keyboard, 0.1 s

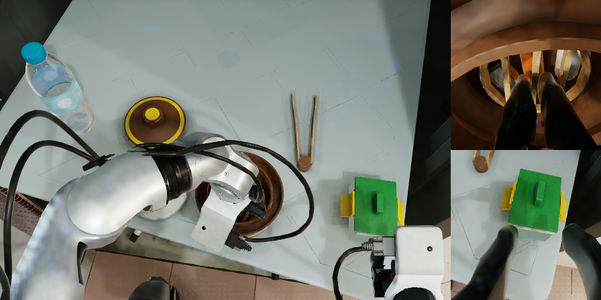R 233 566 124, 12 62 78, 99 -14 -4, 34. L 22 633 217, 8 98 16, -88 -1 47, 4. Camera 681, 0 90 44, 100 0 0

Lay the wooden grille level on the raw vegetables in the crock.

L> z12
